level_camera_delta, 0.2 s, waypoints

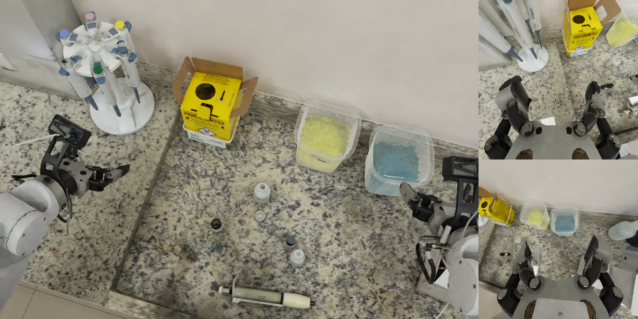R 349 859 302, -3 57 82, 99 13 -5, 109. L -276 940 402, 42 54 73, 88 -2 -48, 108. Camera 1146, 0 92 38, 100 0 0

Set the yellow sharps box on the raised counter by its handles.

R467509514503502509490 L512500510501498499490
